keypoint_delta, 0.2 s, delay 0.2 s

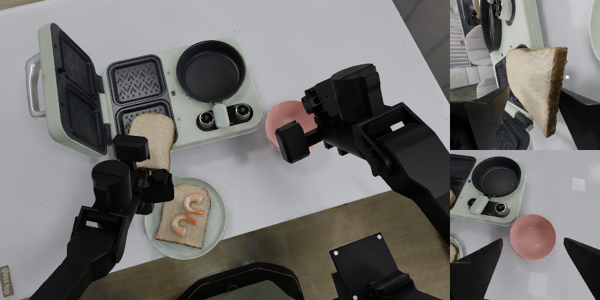R 158 590 259, -25 80 54, 90 0 43, 84. L -176 686 218, 10 57 81, -6 82 -57, 61. Camera 766, -1 95 32, 100 1 0

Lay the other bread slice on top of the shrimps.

R500500500496500498504500502 L501460507500491507499510494
